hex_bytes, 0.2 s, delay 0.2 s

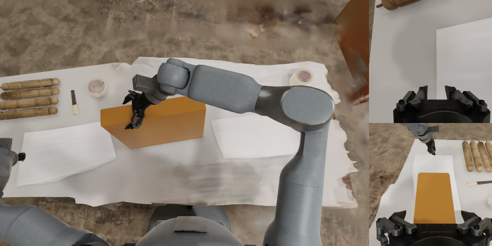R -241 764 301, -69 71 -13, -17 2 99, 101. L -862 1092 221, -43 87 25, 90 42 9, 33. Camera 1124, -2 94 34, 100 2 0

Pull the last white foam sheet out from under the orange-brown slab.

8707FF66180080080000E84F7886B3800800800AB1
